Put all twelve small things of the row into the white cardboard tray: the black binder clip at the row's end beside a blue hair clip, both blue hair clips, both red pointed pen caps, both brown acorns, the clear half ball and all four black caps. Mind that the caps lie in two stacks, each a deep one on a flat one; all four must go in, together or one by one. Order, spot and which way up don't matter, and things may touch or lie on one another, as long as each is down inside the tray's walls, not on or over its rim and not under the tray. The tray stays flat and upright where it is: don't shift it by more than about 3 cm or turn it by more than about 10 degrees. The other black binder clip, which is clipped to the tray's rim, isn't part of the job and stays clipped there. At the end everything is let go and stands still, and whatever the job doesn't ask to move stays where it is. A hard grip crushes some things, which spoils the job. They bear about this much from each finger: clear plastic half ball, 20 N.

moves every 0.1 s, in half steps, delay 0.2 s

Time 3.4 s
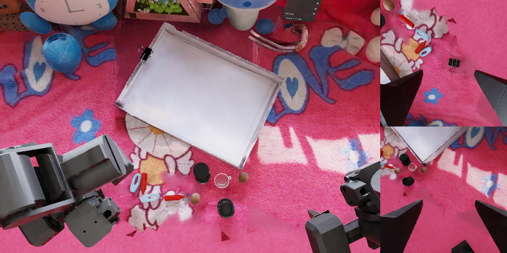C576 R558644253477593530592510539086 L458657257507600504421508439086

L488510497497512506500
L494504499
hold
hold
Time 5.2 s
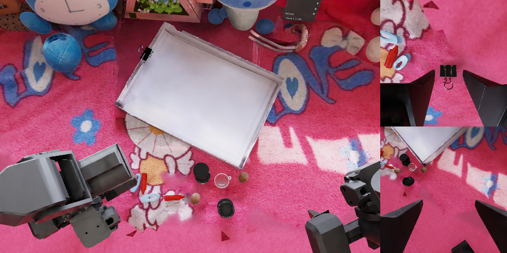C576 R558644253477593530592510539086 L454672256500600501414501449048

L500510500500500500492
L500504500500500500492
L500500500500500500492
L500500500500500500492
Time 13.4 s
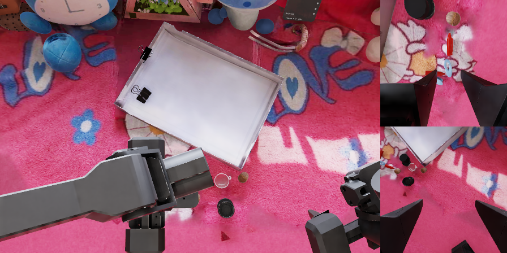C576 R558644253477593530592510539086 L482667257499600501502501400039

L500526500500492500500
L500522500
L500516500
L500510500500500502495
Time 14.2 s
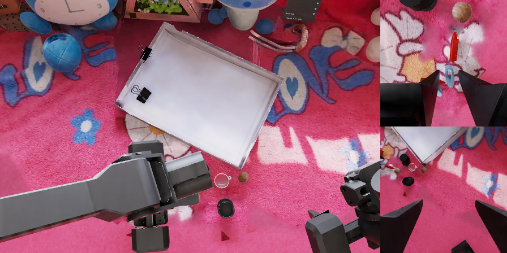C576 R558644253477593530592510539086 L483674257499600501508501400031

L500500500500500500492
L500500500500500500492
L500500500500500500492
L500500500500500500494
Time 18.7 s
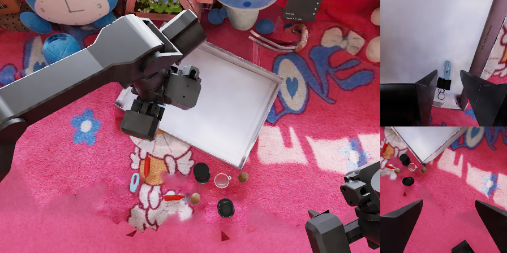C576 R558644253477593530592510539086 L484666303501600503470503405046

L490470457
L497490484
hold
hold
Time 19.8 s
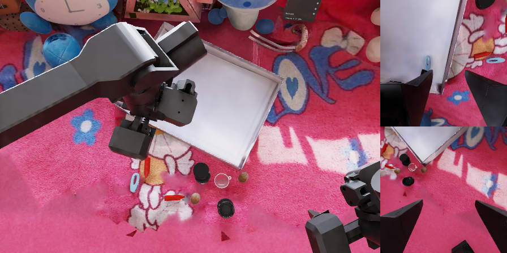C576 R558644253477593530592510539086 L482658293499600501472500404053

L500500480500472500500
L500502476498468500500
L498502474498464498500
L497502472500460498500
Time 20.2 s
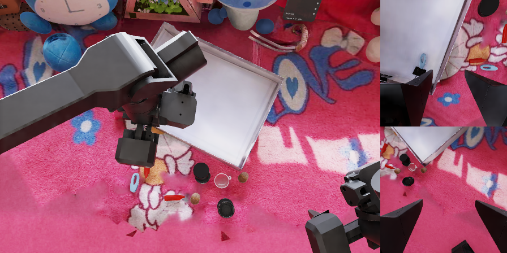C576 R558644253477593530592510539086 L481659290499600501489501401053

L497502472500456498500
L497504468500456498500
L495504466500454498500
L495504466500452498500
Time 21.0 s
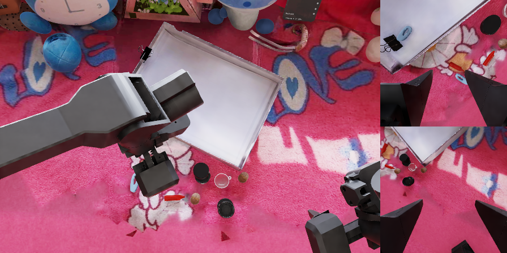C576 R558644253477593530592510539086 L480660278499600501547501412053

L489506469500452498500
L489506471498456500500
L492506473498460498500
L490506475500462498500
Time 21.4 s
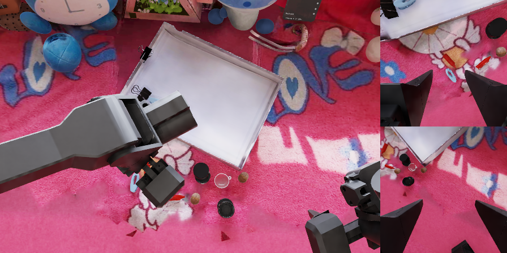C576 R558644253477593530592510539086 L477661271499600501574501432053

L490506477500464500500
L492504479500468500500
L492504483500474498500
L493504487500480498500
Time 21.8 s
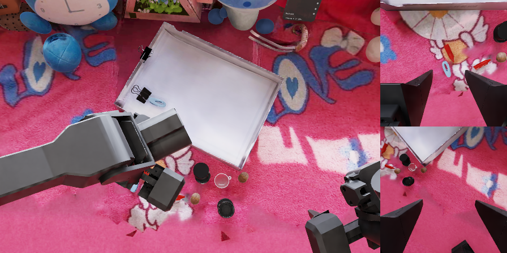C576 R558644253477593530592510539086 L475662266499600501588501453053

L495502492500484500500
L497500494500490500500
hold
hold
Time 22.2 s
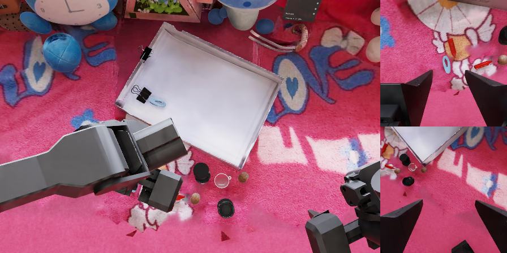C576 R558644253477593530592510539086 L474663264499600501594501465053

hold
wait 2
L500512500500498500495
L500524502500498500495
L500530502498496500492
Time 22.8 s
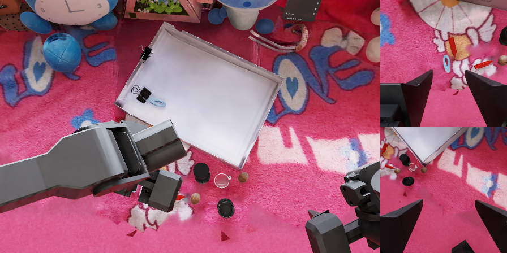C576 R558644253477593530592510539086 L474663264499600501594501467051

L500532502498496500492
L498532500500496500495
L498530500500496500496
L498526502500496500493
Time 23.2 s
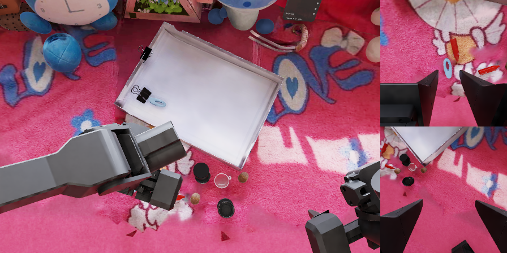C576 R558644253477593530592510539086 L474669264499600500595501468036

L500518500500498500495
L500516500
L500508500498500500492
L500502500500500500495
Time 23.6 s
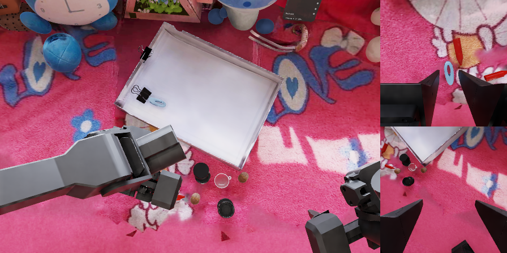C576 R558644253477593530592510539086 L474674264499600500595501470031

L500500500500500500492
L500500500500498500492
L500500500500500500495
L500500500500500500494
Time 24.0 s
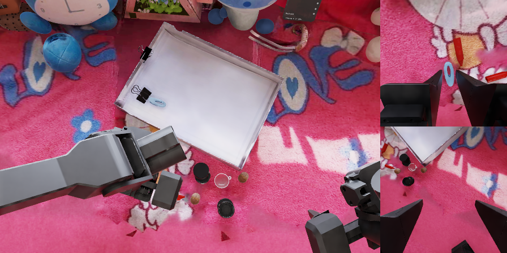C576 R558644253477593530592510539086 L474674264499600500595501470018

L500500500500500500495
L500500500500498500494
L500500500500500500494
L500500500500500500495
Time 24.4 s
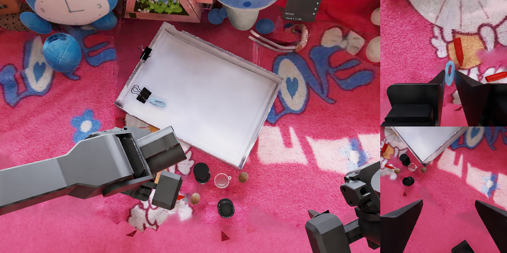C576 R558644253477593530592510539086 L474674264499600500595501470013

L500500500500500500495
L498500500500500500495
L500500500500500500495
L500480500500500500506
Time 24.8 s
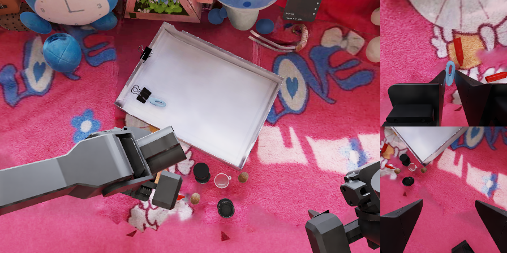C576 R558644253477593530592510539086 L474674264499600500595501470012

L500458500
L509434513509500487500
L518424524518500474500
L530420547514500481500
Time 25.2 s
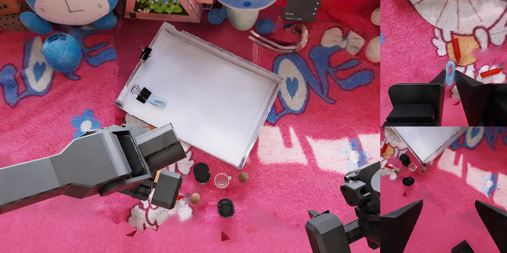C576 R558644253477593530592510539086 L474669264500600501595500470011

L536424561505500493500
L543426572
L545430574
L526458544
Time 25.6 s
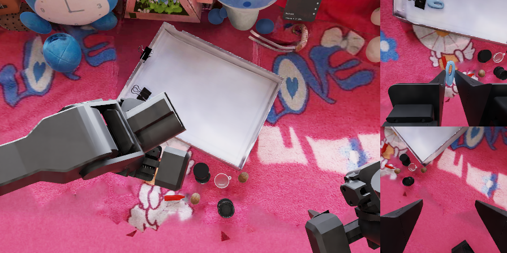C576 R558644253477593530592510539086 L479655272510599508595493470012

L507484513
L502500498
hold
hold
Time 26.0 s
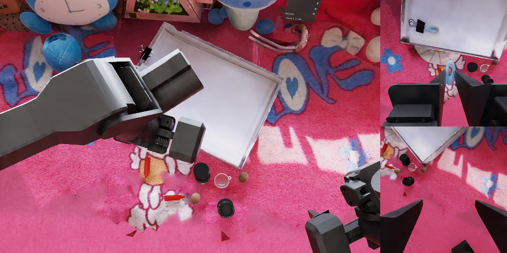C576 R558644253477593530592510539086 L485647282510599508595493470012

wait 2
L509514511
L530544540
L548584570
L554608586
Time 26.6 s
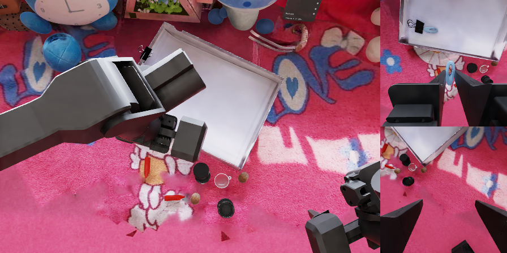C576 R558644253477593530592510539086 L487649283510599508595493470012

L545610578
L529578554
L512534521
L503504506
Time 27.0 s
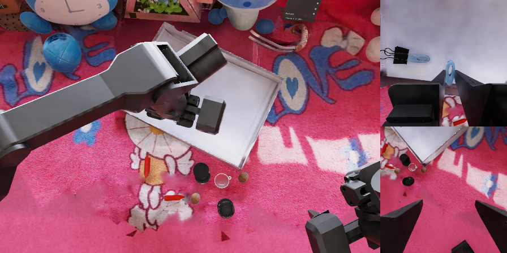C576 R558644253477593530592510539086 L495669298510599508595493471012

hold
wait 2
L500506500
L500512500
L500508498500500502514
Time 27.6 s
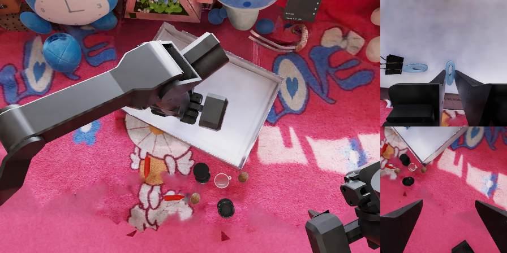C576 R558644253477593530592510539086 L496672300510599508595493470012

L500504498500500502513
L498480498500500500508
L496462496
L486442481494486505500
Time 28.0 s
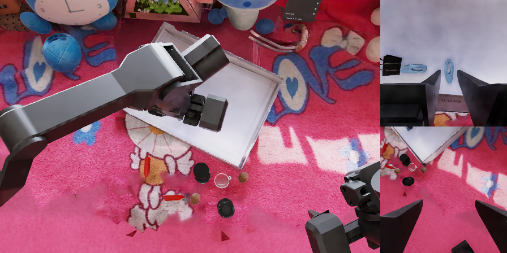C576 R558644253477593530592510539086 L496672299510599508595493470026

L477434464489472511500
L465434441487464515500
L455438428485466515500
L472464454493478509500
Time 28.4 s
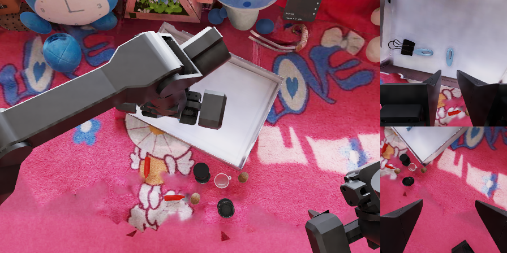C576 R558644253477593530592510539086 L493661295504600504598497482025

L491490485496492502500
hold
hold
hold
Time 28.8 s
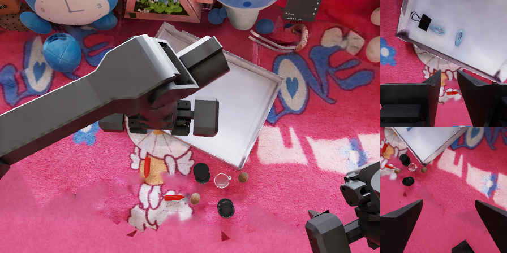C576 R558644253477593530592510539086 L489654287499600500600501495025

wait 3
L498502496
L495506484
L487514471
L482522459
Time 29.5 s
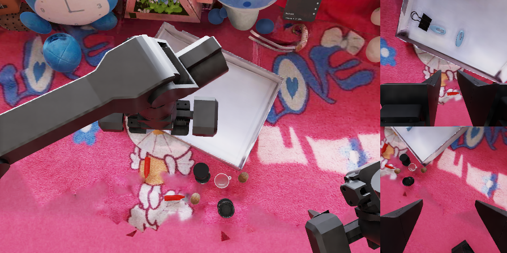C576 R558644253477593530592510539086 L488655287499600500600501495025

L476528452
L471530450
L470528453
L472524460
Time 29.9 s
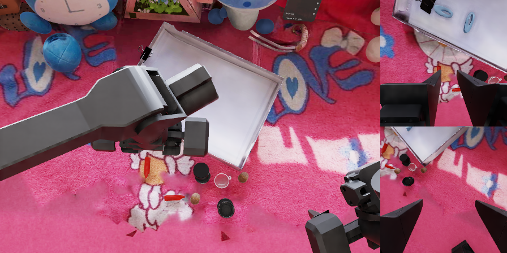C576 R558644253477593530592510539086 L484659279499600500600501494025

L482514476
L493506491
hold
hold
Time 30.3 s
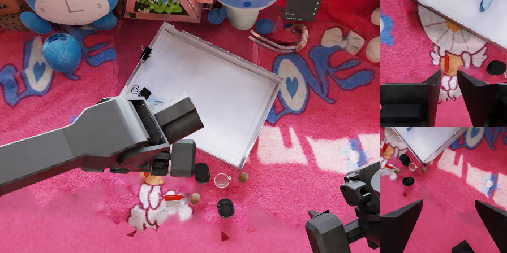C576 R558644253477593530592510539086 L480663272499600500600501494025

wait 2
L500510500
L500522500
L500530500
L500532500
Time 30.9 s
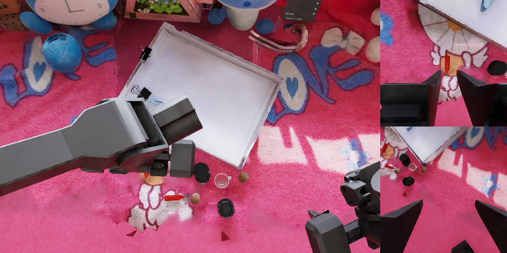C576 R558644253477593530592510539086 L480664272499600500600501494025

L500532500
L500532500
L500526500
L500518500
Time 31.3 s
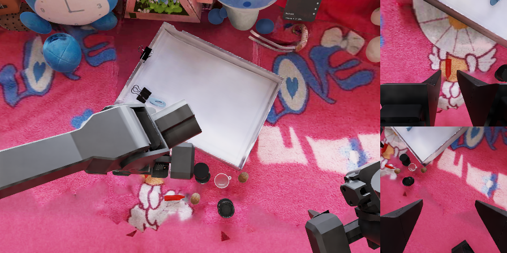C576 R558644253477593530592510539086 L479671272499600500600501494025

L500514500
L500510500500500500495
L500504500500500500495
L500500500500500500492
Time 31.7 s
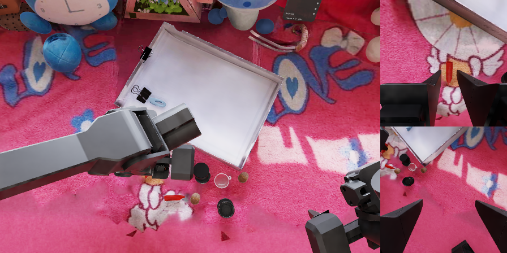C576 R558644253477593530592510539086 L479674272499600500600501494023

L500500500500500500492
L500500500500500500495
L500500500500500500495
L500500500500500500495
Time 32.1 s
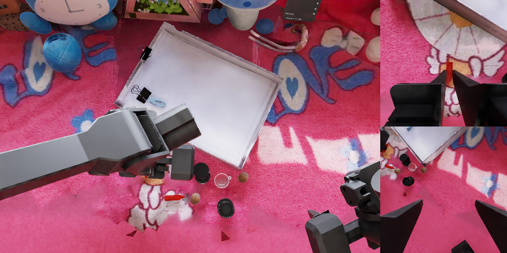C576 R558644253477593530592510539086 L479674272499600500600501494010

L500500500500500500495
L500500500500500500495
L500500500500500500495
L500500500500500500495
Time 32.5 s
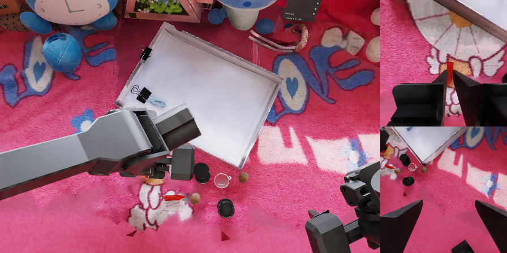C576 R558644253477593530592510539086 L479674272499600500600501494007

L500480500500500500506
L500460500
L503434516506516497500
L505424530510530495500
L507420556514538495500
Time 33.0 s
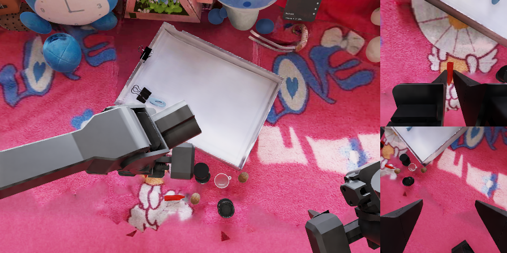C576 R558644253477593530592510539086 L480669272499600500600501493007

L506424572514538495500
L510424585514540495500
L510428589512540495500
L507458554508522497500
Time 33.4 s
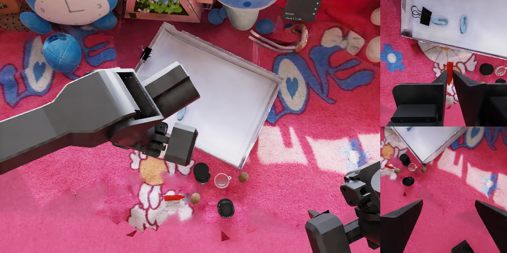C576 R558644253477593530592510539086 L481654284504600507595498469007

L501486516502508498500
hold
hold
hold
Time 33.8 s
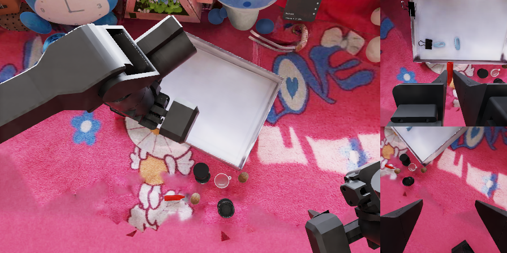C576 R558644253477593530592510539086 L482647292508599510590498456007

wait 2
L505512516502502500500
L515546553502508500500
L520584593504514500500
L514608613506516497500
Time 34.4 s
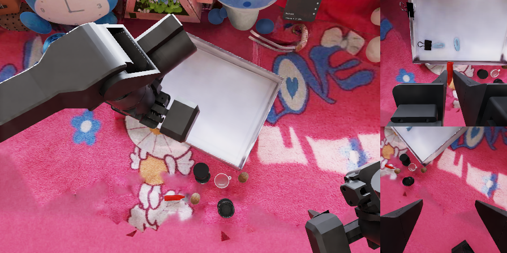C576 R558644253477593530592510539086 L483649295508599510589497455007

L507604604506516497500
L500574570504510500500
L499532530
L503508506
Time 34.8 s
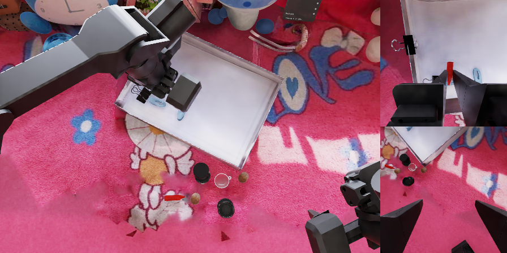C576 R558644253477593530592510539086 L485668314510599512584498446007

hold
hold
hold
hold
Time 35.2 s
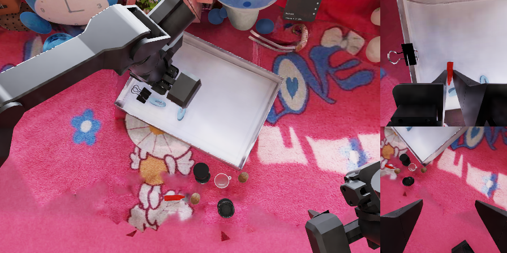C576 R558644253477593530592510539086 L485671316511599513583498445007

L500506500
L500512500
L498510500500500500515
L498504500498500500515
L498484498500500500509
L496466496
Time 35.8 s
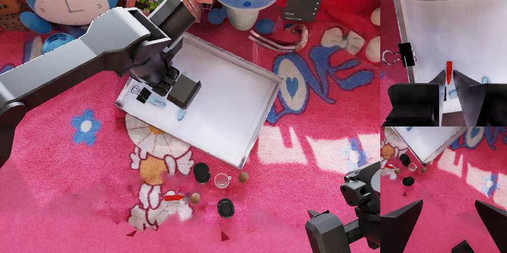C576 R558644253477593530592510539086 L485672316511599513583498445018

L487438491504500498500
L477416488508502495500
L460408479512502495500
L443412471512502495500
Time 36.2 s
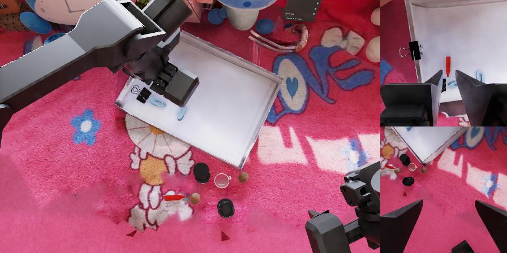C576 R558644253477593530592510539086 L484664315512598514583497445021

L434424464510502495500
L431432464510500495500
L433436464510500495500
L432436462510502495500
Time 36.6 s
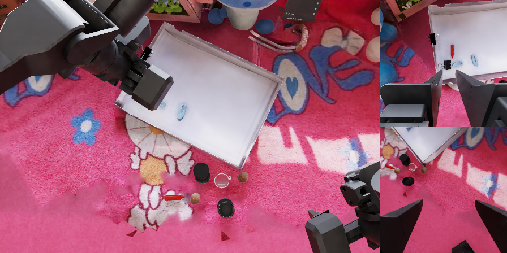C576 R558644253477593530592510539086 L473647309516597521583498444021

L433436464512502495500
L430436462512502495500
L431436464510502497500
L432436462510502497500
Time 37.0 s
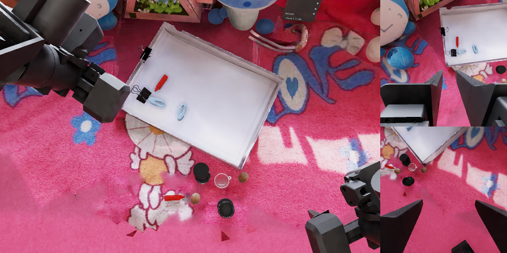C576 R558644253477593530592510539086 L460633302520594528582499443021

L432436462510500495500
L430436462510500495500
L458462478506502497500
L485488491
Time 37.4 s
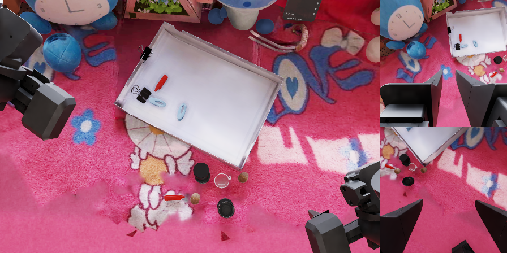C576 R558644253477593530592510539086 L446620295523591534582501443021

hold
hold
hold
hold
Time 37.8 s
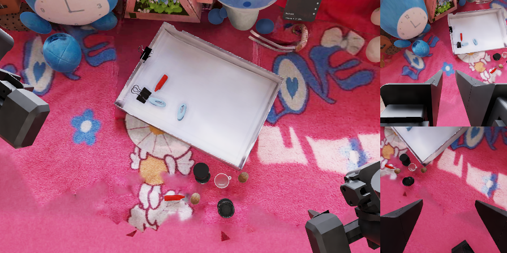C576 R558644253477593530592510539086 L442617293524590536581502441021

R496502500
R486500503496498498500
R472502506491496495500
R457502510488496495500
R445506509483496493500
R433512510483496491500
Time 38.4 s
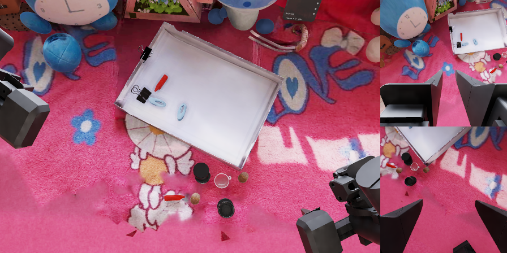C576 R554644253478594526591510540086 L442617293524590536581502441021

R422520507483496489500
R418530501483496487500
R415538496483496485500
R417544491485496485500
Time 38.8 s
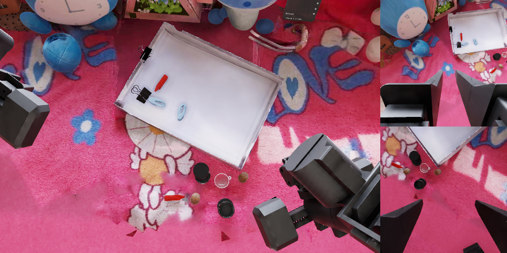C576 R541647255484598514590509542086 L442617293524590536581502441021

R422550485487498485500
R430550482489496487500
R444546481491498487500
R458536484495498490500
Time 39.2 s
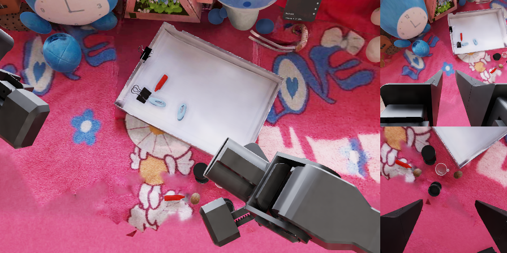C576 R525656253494600503590504543086 L442617293524590536581502441021

R475524488497498494500
R490510497
hold
hold
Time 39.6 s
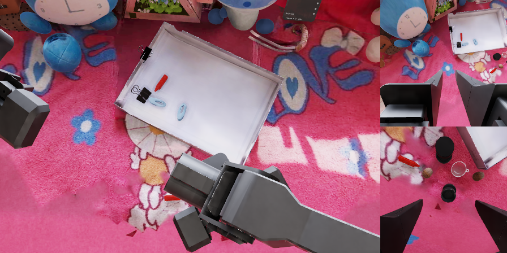C576 R518663250500600500589500545086 L442617293524590536581502441021

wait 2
R500512500500500500495
R502524500500500500495
R504530500500500500492
R502530500500500500492
